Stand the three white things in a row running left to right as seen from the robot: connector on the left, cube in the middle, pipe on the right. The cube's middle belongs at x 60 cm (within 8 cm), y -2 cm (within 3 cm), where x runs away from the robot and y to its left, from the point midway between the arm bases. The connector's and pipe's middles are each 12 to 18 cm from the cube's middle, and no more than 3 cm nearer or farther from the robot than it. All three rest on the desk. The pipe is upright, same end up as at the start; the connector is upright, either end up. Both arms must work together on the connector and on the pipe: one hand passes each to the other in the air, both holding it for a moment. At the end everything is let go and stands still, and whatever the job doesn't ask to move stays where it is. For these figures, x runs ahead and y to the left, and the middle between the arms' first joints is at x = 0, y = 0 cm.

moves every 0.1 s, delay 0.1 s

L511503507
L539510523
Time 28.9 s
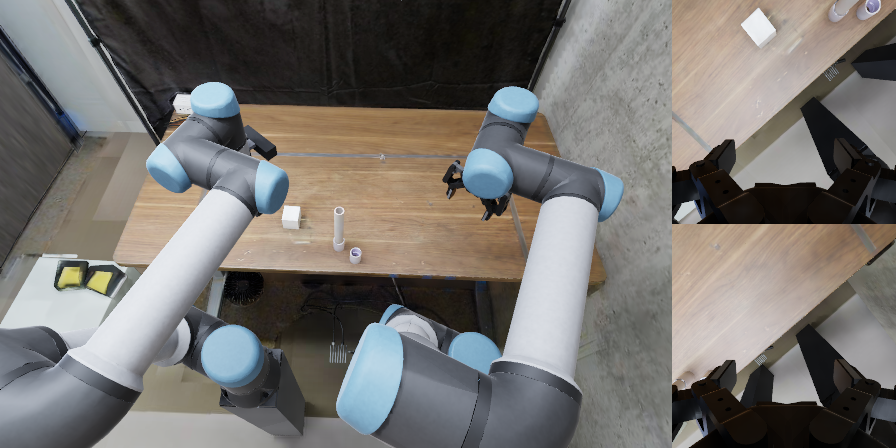C557 R577680377501600499572499431085 L448679381500600500571500430085

L581523540500499500500
L624537550500498500500
L609533541
L630542534
L597533521
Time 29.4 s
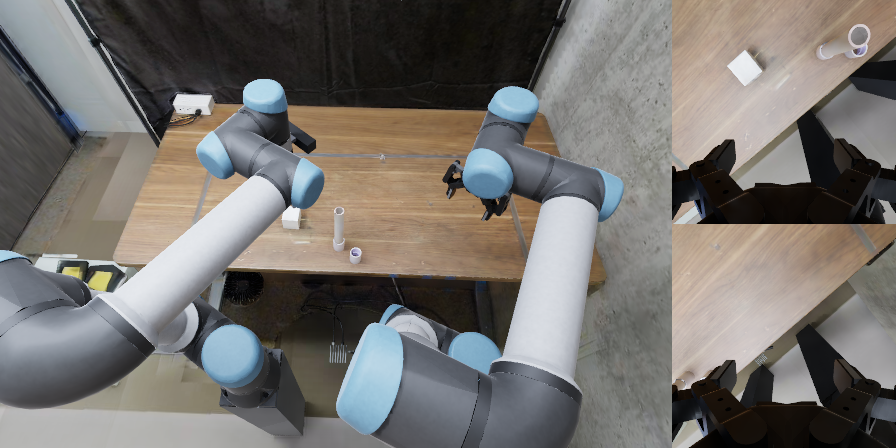C557 R577680377501600499572499431085 L472686391500600500572500430085

L604537513500498500500
L589534507
L566526503
L543518501
L524510499
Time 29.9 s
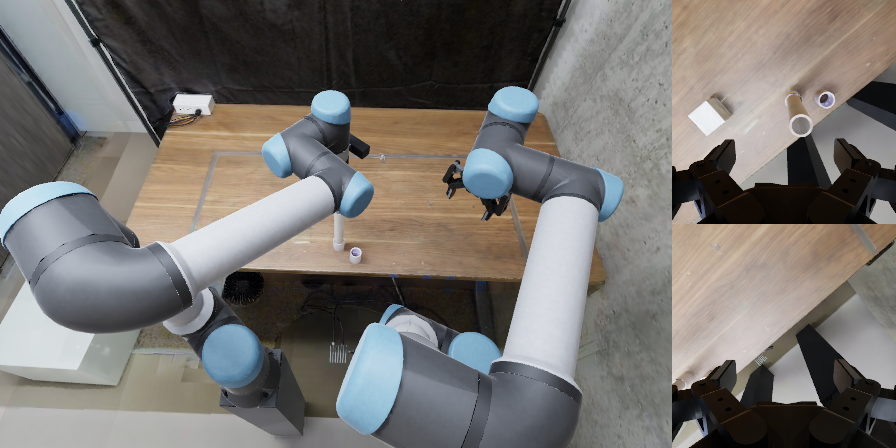C557 R577680377501600499572499431085 L500696395500600500573500432085

L512506499
L506503499
L503502500
hold
hold
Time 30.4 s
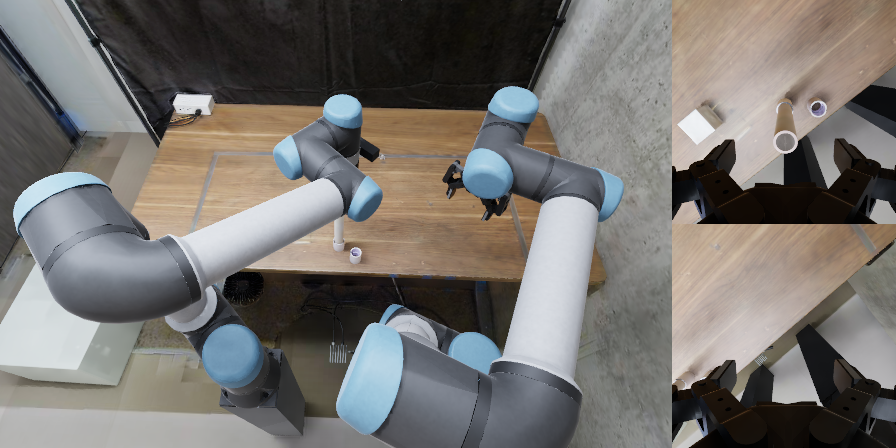C557 R577680377501600499572499431085 L504697395500600500573500432085

hold
R498501502502498500477
R496503504504496500477
R492505508507492500477
R488508511510489500490
R486509513512487500484
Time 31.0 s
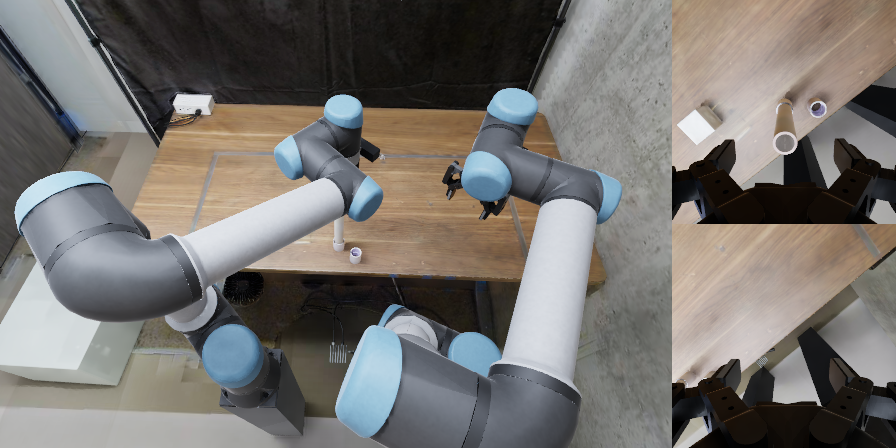C557 R576680378502600502574500433070 L504698395500600500573500432085

R485510515513486500500
R484510515514485500500
R483510516515485501500
R486508512512488501500
R486509513512488501500 L498505498500500500477
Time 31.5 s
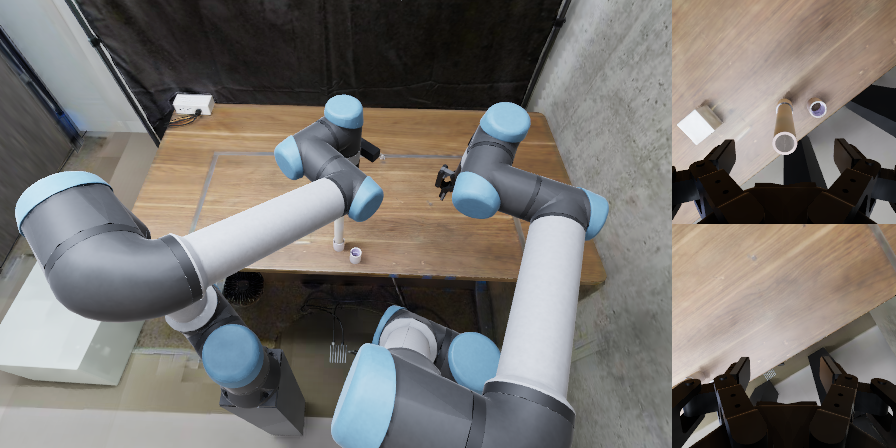C557 R572683383500599516583509445062 L505698395500600500573500432085

R486509513512487500500 L497509497500500500477
R485510514513486500500 L496514496500500500477
R488508511511488500500 L496512496
R489507510510490500500 L496515496500500500492
R490506508508491500500 L497517496
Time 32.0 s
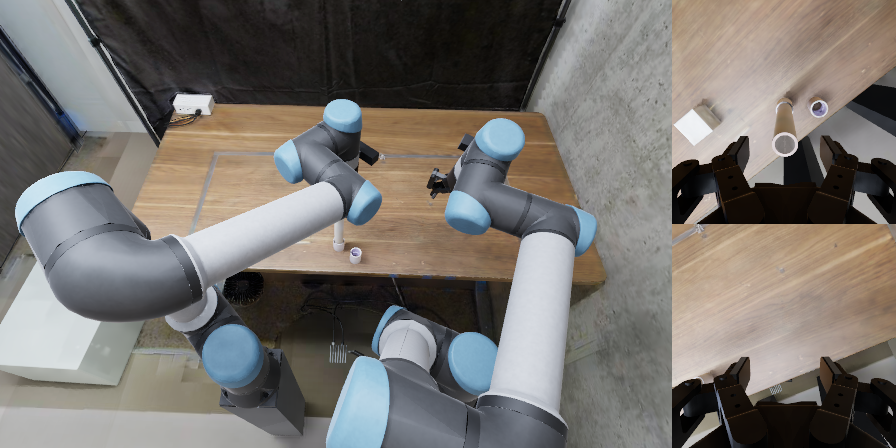C557 R568686387497596528589515457062 L504700395500600500573500432062

R491506508508492500500 L497520496
R491506508508492500500 L497522496
R491506508508492500500 L497524496
R491506508508492500500 L497525496
R493505506506494500500 L497521497
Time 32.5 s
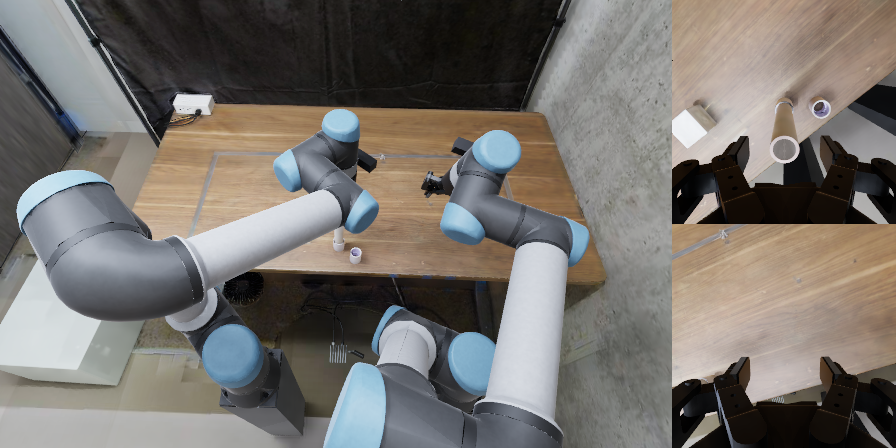C557 R565687390494593536593518467062 L503706394500600500573500432062

R492506508508492500500 L497519497
R490507510510490500500 L498518498
R487508513512487500500 L498518499
R489507511510489500500 L499515499
R488508512511488500500 L499511499
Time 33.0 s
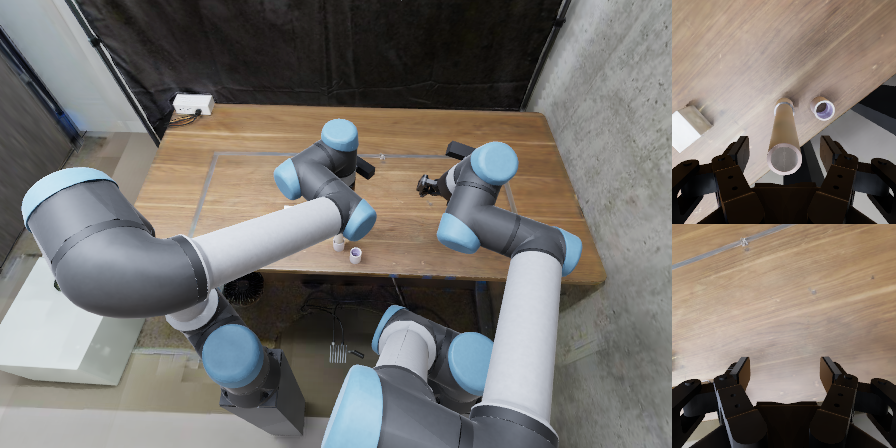C557 R562689392491589544595521478062 L503711393500600500573500432062

R487509512512488500500 L499507499
R486509513513487501500 L499504499
R488508511511489501500 L499503499
R487508511511488500500 L499502499
R487509512512488500500
